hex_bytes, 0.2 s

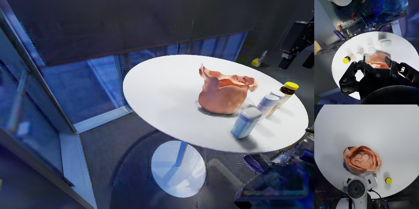R 375 122 324, 1 100 0, -99 1 -13, 74. Camera 342, 2 63 77, 100 -3 0

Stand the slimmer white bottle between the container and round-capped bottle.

done
